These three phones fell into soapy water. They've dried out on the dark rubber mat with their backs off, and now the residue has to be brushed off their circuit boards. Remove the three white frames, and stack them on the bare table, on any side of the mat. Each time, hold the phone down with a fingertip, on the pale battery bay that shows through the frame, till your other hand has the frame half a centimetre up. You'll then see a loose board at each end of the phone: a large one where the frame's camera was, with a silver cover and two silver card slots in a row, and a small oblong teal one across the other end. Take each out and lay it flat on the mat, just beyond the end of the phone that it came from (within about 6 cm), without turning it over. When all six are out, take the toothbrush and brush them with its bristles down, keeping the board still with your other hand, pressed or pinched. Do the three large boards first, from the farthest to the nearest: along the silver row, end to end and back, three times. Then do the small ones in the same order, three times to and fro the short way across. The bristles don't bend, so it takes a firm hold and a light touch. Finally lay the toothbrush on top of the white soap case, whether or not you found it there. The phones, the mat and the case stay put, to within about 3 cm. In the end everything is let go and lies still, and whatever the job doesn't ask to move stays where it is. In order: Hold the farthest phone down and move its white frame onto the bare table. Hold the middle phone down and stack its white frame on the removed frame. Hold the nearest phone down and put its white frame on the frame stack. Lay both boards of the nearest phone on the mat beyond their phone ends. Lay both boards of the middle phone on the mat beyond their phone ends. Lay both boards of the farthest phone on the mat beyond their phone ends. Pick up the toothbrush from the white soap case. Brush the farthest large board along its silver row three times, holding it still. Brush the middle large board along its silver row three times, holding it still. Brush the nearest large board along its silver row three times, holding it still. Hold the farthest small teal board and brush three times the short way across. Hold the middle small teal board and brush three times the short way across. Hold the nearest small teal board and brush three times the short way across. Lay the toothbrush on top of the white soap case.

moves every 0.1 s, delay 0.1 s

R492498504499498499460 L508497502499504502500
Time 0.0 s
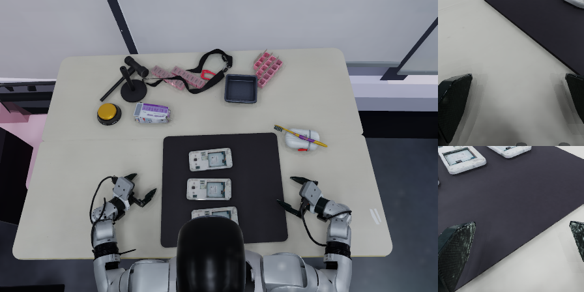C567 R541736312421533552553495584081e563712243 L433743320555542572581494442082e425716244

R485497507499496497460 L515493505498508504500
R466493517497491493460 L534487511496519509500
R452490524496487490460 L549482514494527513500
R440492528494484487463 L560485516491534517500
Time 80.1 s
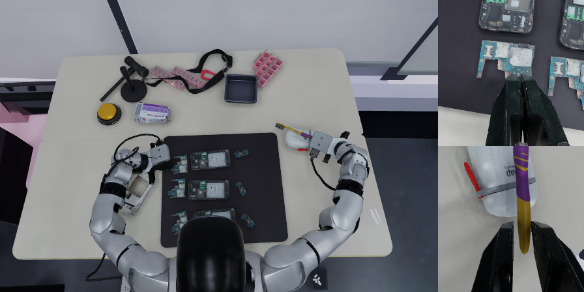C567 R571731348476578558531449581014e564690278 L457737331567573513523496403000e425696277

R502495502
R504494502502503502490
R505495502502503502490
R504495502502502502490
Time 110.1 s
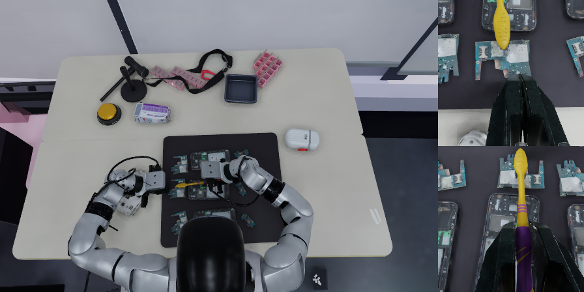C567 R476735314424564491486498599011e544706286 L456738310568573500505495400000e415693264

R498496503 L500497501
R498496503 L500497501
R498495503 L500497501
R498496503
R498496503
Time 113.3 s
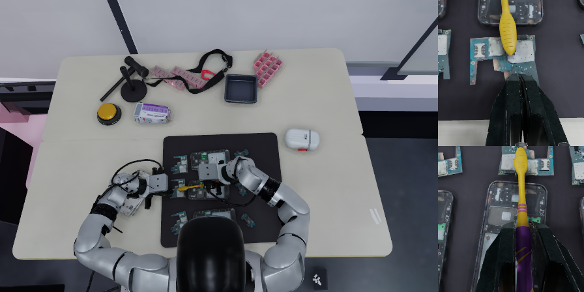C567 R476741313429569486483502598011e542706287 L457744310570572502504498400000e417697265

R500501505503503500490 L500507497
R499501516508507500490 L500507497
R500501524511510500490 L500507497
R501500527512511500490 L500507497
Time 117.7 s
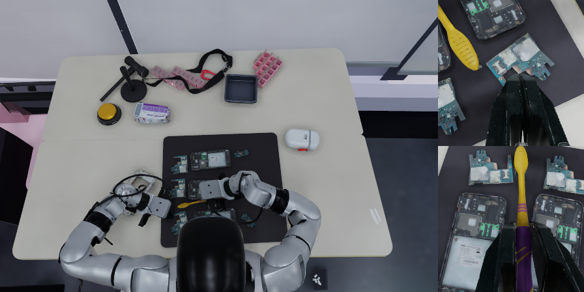C567 R478733297430570484472495596011e549706284 L460737287563573472463497407000e413690259

R500508485498496499490 L501500490500506500500
R500507492e499506496 L499500495
R500505496 L499500497
R500503498 L499500498
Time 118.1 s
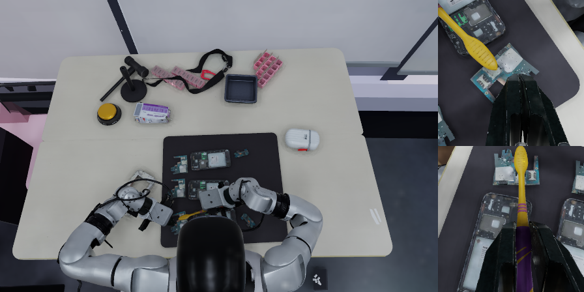C567 R478735292431569478467497594011e550707282 L461737283561573468456497410000e413689258

L499501498
L499501498
L499500498
L499500498
L499500498
L499500498
L499500498
L499500498
L500500498
hold
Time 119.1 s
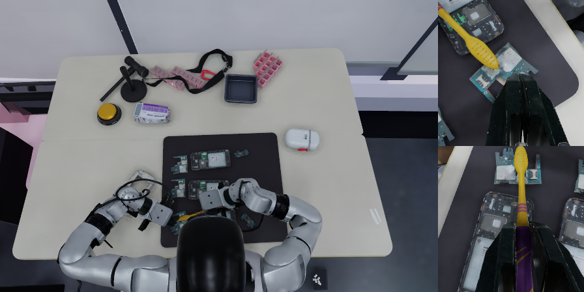C567 R478735291432570478467497594011e550708282 L461737283560573467455497411000e413689258

hold
hold
hold
L500504498
L500508497
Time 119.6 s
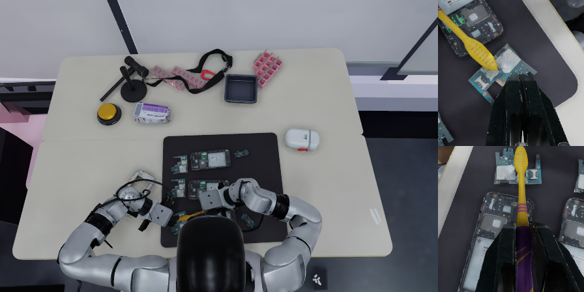C567 R478735291432570478467497594011e550708282 L461737283560573467455497411000e413689258

R500504500500500499490 L501514497
R500507499501500497490 L502518497
R499511499501499497490 L502517498
R500512499501500497490 L500515499
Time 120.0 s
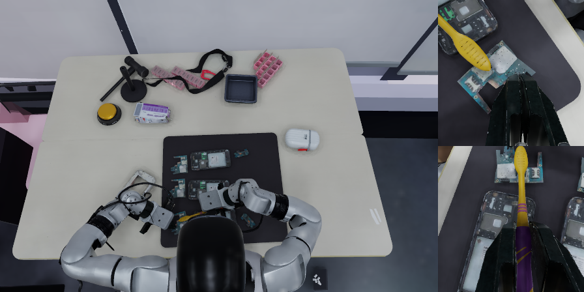C567 R478737291433570477466498594011e549708282 L461741281560573466455496411000e413691258

R500511501 L500511500
R500510500 L499510499
R500507501 L499508499
R500504500 L499507499
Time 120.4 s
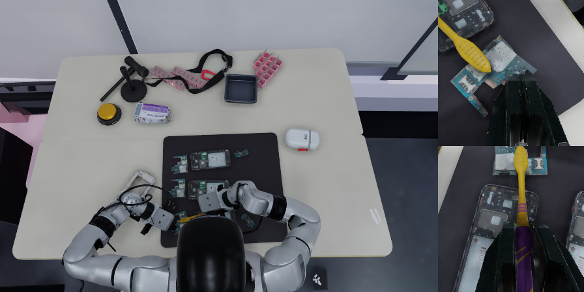C567 R478740291434572478467498594011e549709281 L461744281561572466454498411000e413693258

R498501510505503501490 L499507498
R496500519509507502490 L499507498
R497500517508507502490 L499507498
R500500510504505501490 L499507498498498502500
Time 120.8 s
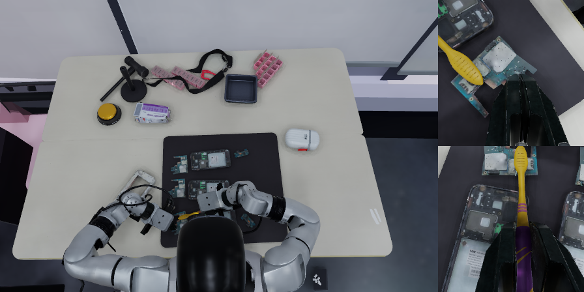C567 R477741294432572484470492595011e549709281 L461744281561572467453499412000e414693258

R503500495497498499490 L499507498498498502500
R505501484492493497490 L499507498498498502500
R507501476488490496490 L499506498498498502500
R507501472486489496490 L499506498498498502500
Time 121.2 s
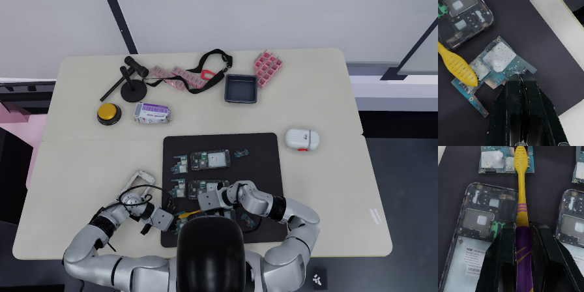C567 R478741293433572481468495594011e549709281 L461744281561572467453499412000e414693258

R505500481490493497490 L499507498498498502500
R503500490495497499490 L499507498498498502500
R499500506503503501490 L499507498498498502500
R496501517508507502490 L499507498498498502500
